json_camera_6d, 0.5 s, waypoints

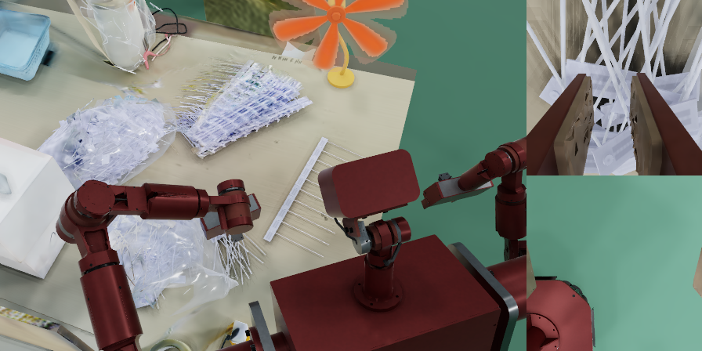R 474 67 1271, -9 33 94, 96 -21 17, 74. L -87 143 1238, -7 41 91, -90 36 -23, 15. Camera 1161, 0 -55 -84
{"right": {"position": [0.474, 0.067, 1.271], "rotation": [-0.251, -0.921, 0.299, 0.963, -0.207, 0.170], "gripper": 0.074}, "left": {"position": [-0.087, 0.143, 1.238], "rotation": [0.427, 0.837, -0.342, -0.902, 0.364, -0.234], "gripper": 0.015}}

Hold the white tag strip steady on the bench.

{"right": {"position": [0.474, 0.067, 1.271], "rotation": [-0.251, -0.921, 0.298, 0.963, -0.207, 0.170], "gripper": 0.074}, "left": {"position": [-0.076, 0.121, 1.211], "rotation": [0.429, 0.836, -0.342, -0.900, 0.366, -0.235], "gripper": 0.037}}
